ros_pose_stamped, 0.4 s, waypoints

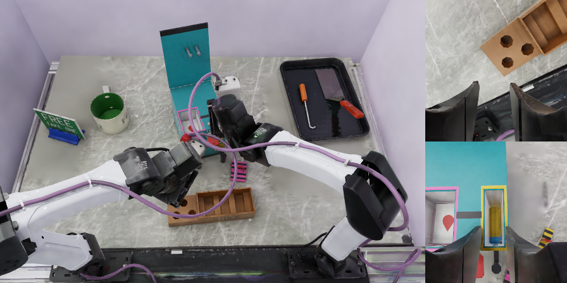R 361 -27 183, 84 23 -48, 27 -96 0, 30. L 154 97 151, 37 -20 -90, -49 -87 -1, 35. Camera -174 22 975, 50 -3 -87, -2 -100 3
right_pose: {position: {x: 0.3608, y: -0.0269, z: 0.1828}, orientation: {x: -0.854, y: -0.115, z: -0.503, w: 0.070}}
right_gripper: {position: 0.0299}
left_pose: {position: {x: 0.1538, y: 0.0971, z: 0.1505}, orientation: {x: 0.943, y: -0.250, z: 0.212, w: 0.051}}
left_gripper: {position: 0.0350}

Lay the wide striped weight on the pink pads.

right_pose: {position: {x: 0.3364, y: -0.1066, z: 0.2256}, orientation: {x: -0.870, y: -0.251, z: -0.411, w: 0.102}}
right_gripper: {position: 0.0400}
left_pose: {position: {x: 0.1914, y: 0.0020, z: 0.1415}, orientation: {x: 0.938, y: -0.143, z: 0.314, w: 0.034}}
left_gripper: {position: 0.0504}
